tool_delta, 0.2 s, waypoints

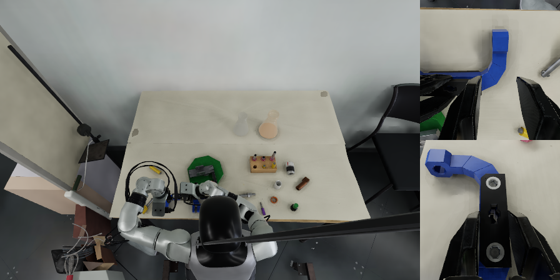R -156 1025 339, -79 61 1, -1 -3 100, 24. L -225 979 301, -4 100 -1, -100 -4 3, 31. Camera 1053, -2 85 53, 100 3 0

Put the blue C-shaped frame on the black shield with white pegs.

R495499501500498502476 L500500500500500500501
